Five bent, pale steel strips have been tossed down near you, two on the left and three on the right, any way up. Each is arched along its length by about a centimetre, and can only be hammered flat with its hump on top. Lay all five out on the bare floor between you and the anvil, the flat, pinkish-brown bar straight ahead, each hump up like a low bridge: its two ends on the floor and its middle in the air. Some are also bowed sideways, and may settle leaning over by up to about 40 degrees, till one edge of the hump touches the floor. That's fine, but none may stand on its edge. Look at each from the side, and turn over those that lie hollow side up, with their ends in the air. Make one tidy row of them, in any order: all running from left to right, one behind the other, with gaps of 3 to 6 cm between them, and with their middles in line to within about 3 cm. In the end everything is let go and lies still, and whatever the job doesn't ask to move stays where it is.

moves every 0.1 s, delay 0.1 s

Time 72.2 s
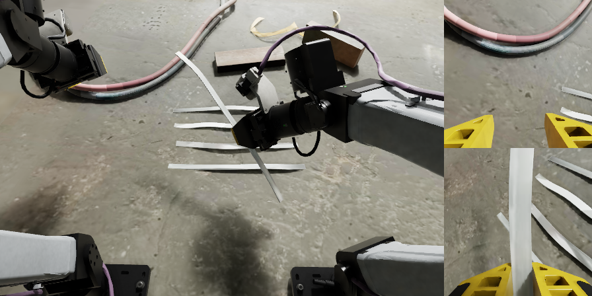C555 R504612333435571527557523579013 L426596360495583556596488526040

R517545461507452462490 L480507481488500510500
R519543461505450464490 L486503488493498505500
R517541466502457471490 L489500493496497503500
R516539470500465478490 L491500495497497502500
R513537478498478486490 L491499496498497501500
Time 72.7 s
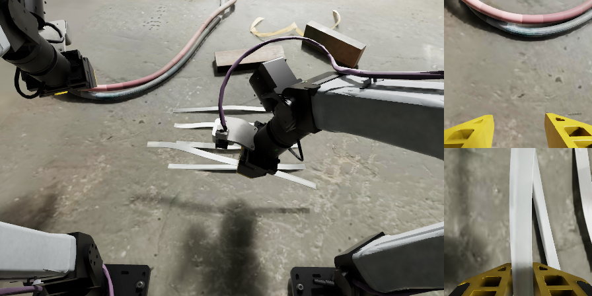C555 R507628323460591506511499599013 L423598356489587548597499525040

R511537482497487492490 L492499497499497500500
R509533484496493495490 L493499497
R506526486496496497490 L496500498
R504515489496498498490
R503510489496499499490
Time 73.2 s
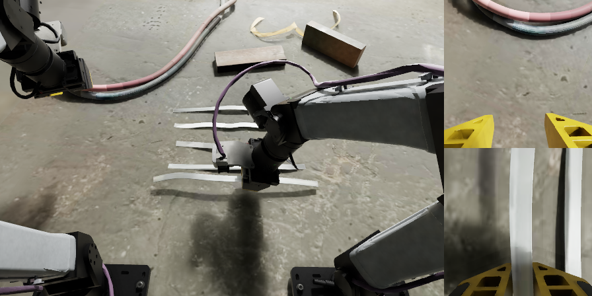C555 R509637322465594503501497600013 L421598355487587547596500527040

R504508486495499499490
R505508484494499498490
R506509482493499498490
R506509482493500498490
R505507484493500498490
